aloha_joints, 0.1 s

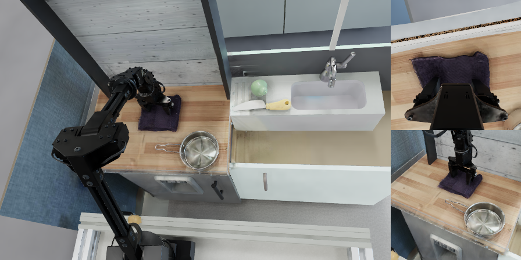R joints 5 26 7 -1 54 15, 362 38 -1, -2 -1 -100, -18 -98 1, 53. Camera -4 -249 703, 39 23 -89, 9 -97 -22
[0.094, 0.459, 0.125, -0.020, 0.950, 0.264, 0.94]

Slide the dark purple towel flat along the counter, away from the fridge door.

[0.064, 0.387, 0.159, -0.009, 0.958, 0.139, 0.94]
